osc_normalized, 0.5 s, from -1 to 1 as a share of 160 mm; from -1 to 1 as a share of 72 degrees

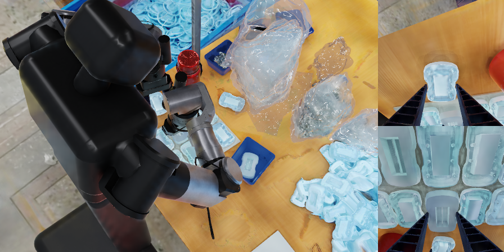R 250 28 39, -1 10 -100, -100 6 1, 50. L 261 165 35, -4 -9 -100, 96 -29 -1, 52. Camera -148 -560 1464, 27 36 -89, 80 -60 0

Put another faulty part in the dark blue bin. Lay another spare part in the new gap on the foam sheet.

[0.299, -0.633, 0.202, -0.003, -0.004, -0.307, 0.30, -0.064, -0.273, 0.183, 0.003, 0.003, 0.079, 0.31]
